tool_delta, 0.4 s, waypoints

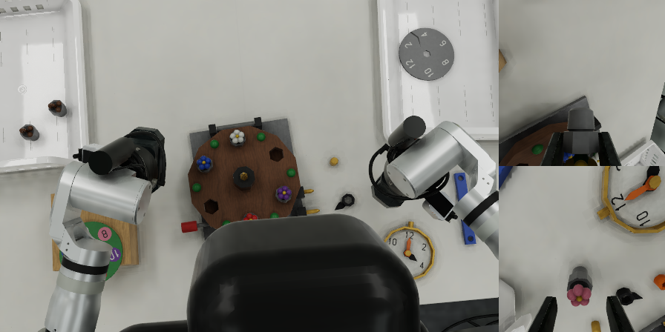R 276 1114 177, 0 100 -1, -64 -1 -77, 48. L -173 1039 218, 14 90 42, 9 -44 90, 30. Camera 1181, 0 98 19, 100 0 0

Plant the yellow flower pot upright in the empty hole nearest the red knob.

R500500500500500500501 L452470479489469442470
